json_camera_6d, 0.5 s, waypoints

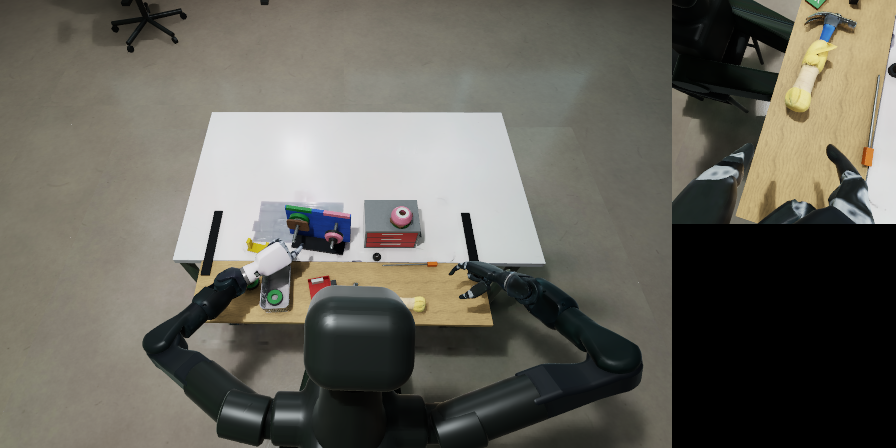R 354 181 1154, -47 59 66, -25 -80 54, 65, tips 8 80 176, 8 161 189, -5 90 119, -23 94 124, -42 95 121. L -161 78 1286, 11 -48 87, 95 -21 -24, 83, tips -15 91 166, -14 194 167, 1 110 113, 22 112 112, 38 116 113. Camera 1257, -1 -53 -85
{"right": {"position": [0.354, 0.181, 1.154], "rotation": [-0.847, -0.083, -0.525, -0.254, -0.805, 0.537], "gripper": 0.065, "thumb": [0.008, 0.080, 0.176], "index": [0.008, 0.161, 0.189], "middle": [-0.005, 0.090, 0.119], "ring": [-0.023, 0.094, 0.124], "little": [-0.042, 0.095, 0.121]}, "left": {"position": [-0.161, 0.078, 1.286], "rotation": [-0.300, -0.852, -0.429, 0.948, -0.214, -0.237], "gripper": 0.083, "thumb": [-0.015, 0.091, 0.166], "index": [-0.014, 0.194, 0.167], "middle": [0.001, 0.110, 0.113], "ring": [0.022, 0.112, 0.112], "little": [0.038, 0.116, 0.113]}}

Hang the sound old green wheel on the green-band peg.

{"right": {"position": [0.353, 0.181, 1.154], "rotation": [-0.850, -0.089, -0.520, -0.250, -0.801, 0.545], "gripper": 0.070, "thumb": [0.008, 0.082, 0.176], "index": [0.008, 0.161, 0.189], "middle": [-0.005, 0.090, 0.119], "ring": [-0.023, 0.094, 0.124], "little": [-0.042, 0.095, 0.121]}, "left": {"position": [-0.197, 0.100, 1.285], "rotation": [-0.512, -0.839, -0.186, 0.859, -0.492, -0.143], "gripper": 0.070, "thumb": [-0.015, 0.092, 0.166], "index": [-0.014, 0.189, 0.169], "middle": [0.001, 0.110, 0.113], "ring": [0.022, 0.112, 0.112], "little": [0.038, 0.116, 0.113]}}
